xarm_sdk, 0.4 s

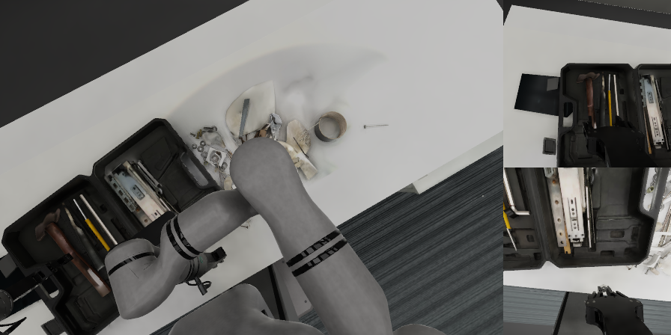R 115 -26 88, -33 -5 -94, 15 -99 0, 16. L 298 296 142, 14 2 -99, 16 -99 0, 63. Camera 246 -192 706, 6 -5 -100, -49 -87 1
right.set_servo_cartesian([115.3, -25.6, 87.8, 179.9, 19.5, 8.8])
right.set_gripper_position(210)
left.set_servo_cartesian([297.9, 295.7, 141.6, 179.7, -8.0, 9.0])
left.set_gripper_position(836)

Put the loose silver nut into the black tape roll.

right.set_servo_cartesian([149.1, -71.8, 92.2, 179.2, 17.4, 4.6])
right.set_gripper_position(0)
left.set_servo_cartesian([297.8, 295.8, 141.6, 179.8, -8.0, 9.0])
left.set_gripper_position(848)
